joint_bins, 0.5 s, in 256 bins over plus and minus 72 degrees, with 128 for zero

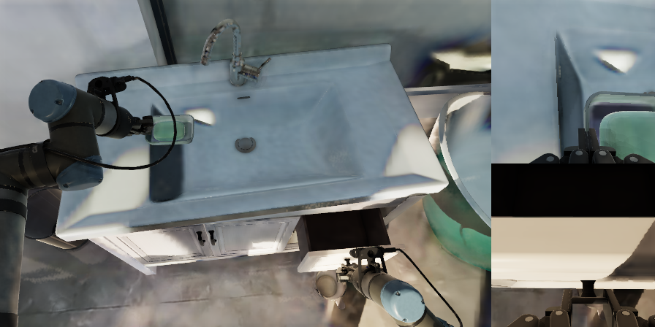R joints -53 -53 -163 -35 76 37, 310 -345 -239, 41 -2 -91, -4 -100 1, 32. L joints -82 -103 -80 -68 70 6, 688 197 59, 38 -31 -87, -9 -95 30, 3. Camera 177 4 762, 47 -7 -88, -14 -99 1

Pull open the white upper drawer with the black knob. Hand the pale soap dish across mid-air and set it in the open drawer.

142 164 129 81 130 144 139 109 146 107 138 135 108 1
